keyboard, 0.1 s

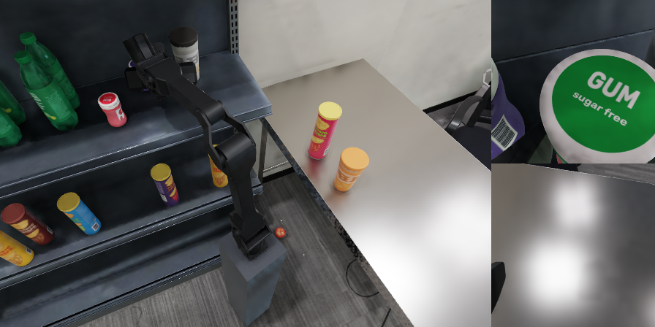R 607 592 132, 59 67 45, 60 0 -80, 86. L -232 606 740, -11 59 80, 99 -1 14, 45. Camera 1139, 0 82 57, 100 0 0

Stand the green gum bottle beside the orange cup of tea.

L> d1 r10 s2 x5
